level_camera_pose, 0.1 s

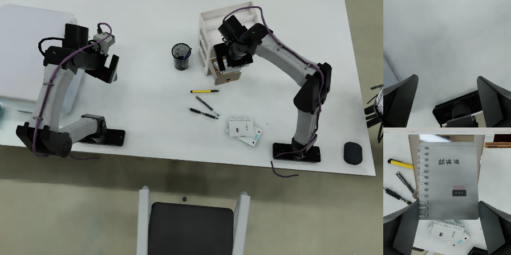R 174 855 584, -11 92 39, 95 -1 30, 82. L -317 817 528, 28 83 49, 87 0 -49, 86. Camera 1036, 2 94 35, 100 -2 0
R544714396489592539595499530082 L421704382528583549587500451086

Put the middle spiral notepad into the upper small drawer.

R543716396489592537595500530041 L421704382528583549587500451087
